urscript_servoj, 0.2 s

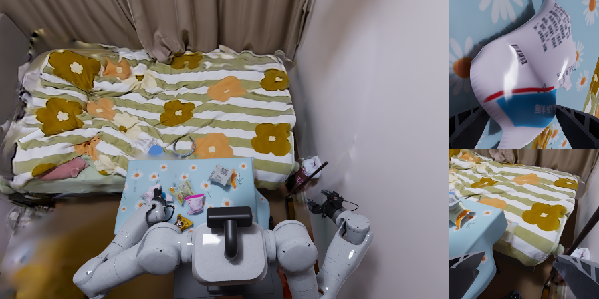R joints -131 -75 151 -121 10 29 72, 250 -413 241, 75 31 -58, 37 -93 -2, 79. L joints -57 31 100 -114 -153 -30 24, 318 320 41, 56 0 -83, 82 15 55, 64. Camera -113 29 1383, 47 -3 -88, -3 -100 2
servoj([-2.2873, -1.3103, 2.6396, -2.1185, 0.1825, 0.4987, 1.2514]) # right
rq_move(0) # right
servoj([-0.9878, 0.5472, 1.7378, -1.9949, -2.6726, -0.5247, 0.4164]) # left
rq_move(47) # left

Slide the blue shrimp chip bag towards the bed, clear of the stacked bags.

servoj([-1.0214, 0.5404, 1.7365, -1.9679, -2.6826, -0.5151, 0.4434]) # left
rq_move(57) # left
